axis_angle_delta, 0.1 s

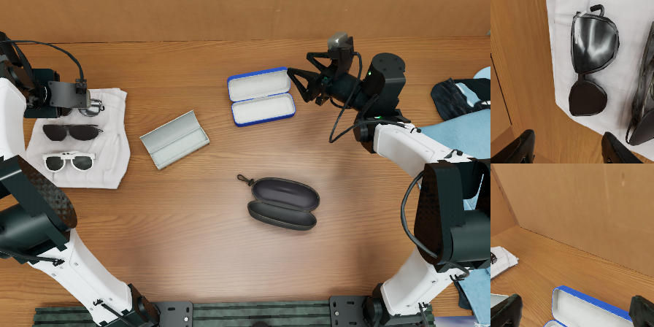R 509 -104 211, 66 74 -14, 70 -67 -23, 68. L 491 468 138, 47 14 -87, -88 2 -47, 41. Camera 60 34 801, 35 -1 -94, -3 -100 0

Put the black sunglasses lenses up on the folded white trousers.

right position: 0.0 0.0 0.0; rotation: 0.68 0.04 0.73 0.1
left position: -0.8 0.2 1.0; rotation: 0.19 -0.71 0.68 1.1; gripper: 4.2
